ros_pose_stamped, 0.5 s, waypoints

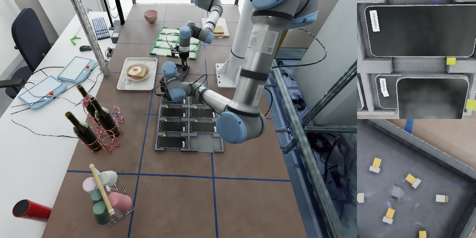R 377 -53 20, 1 0 -100, 19 -98 1, 12. L 443 277 86, -1 -34 -94, 100 -1 0, 76. Camera 369 1127 995, 3 -58 -82, -100 -4 -1
right_pose: {position: {x: 0.3767, y: -0.0527, z: 0.0196}, orientation: {x: 0.996, y: 0.094, z: 0.003, w: 0.003}}
right_gripper: {position: 0.0117}
left_pose: {position: {x: 0.4428, y: 0.2771, z: 0.0862}, orientation: {x: 0.700, y: 0.693, z: -0.125, w: 0.121}}
left_gripper: {position: 0.0761}

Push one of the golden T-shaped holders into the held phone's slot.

right_pose: {position: {x: 0.3813, y: -0.0335, z: 0.0578}, orientation: {x: 0.985, y: 0.171, z: 0.001, w: 0.001}}
right_gripper: {position: 0.0110}
left_pose: {position: {x: 0.4428, y: 0.2770, z: 0.0862}, orientation: {x: 0.699, y: 0.693, z: -0.125, w: 0.121}}
left_gripper: {position: 0.0357}
